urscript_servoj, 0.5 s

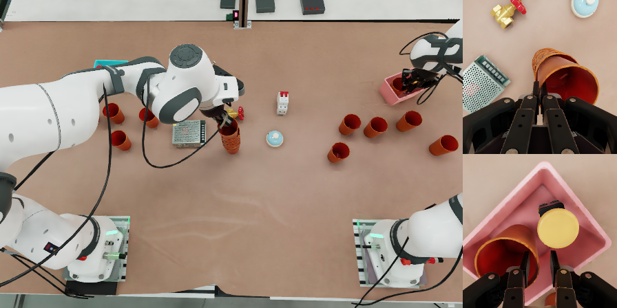R joints -3 27 -12 -114 9 141 -2, 589 -674 72, 1 0 -100, -32 -95 0, 28. L joints -26 2 -23 -126 -5 137 -7, 357 79 232, 4 -17 -99, -64 -76 11, 4. Camera -39 29 1061, 32 2 -95, 1 -100 -1
servoj([-0.0482, 0.4672, -0.2038, -1.9981, 0.1511, 2.4539, -0.0286]) # right
rq_move(175) # right
servoj([-0.4588, 0.0394, -0.3970, -2.2064, -0.0910, 2.3829, -0.1258]) # left
rq_move(242) # left

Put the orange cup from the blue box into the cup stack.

servoj([-0.0454, 0.4690, -0.2075, -1.9867, 0.1460, 2.4303, -0.0217]) # right
servoj([-0.4710, 0.1898, -0.3967, -2.0432, -0.0139, 2.2606, -0.1986]) # left
rq_move(255) # left
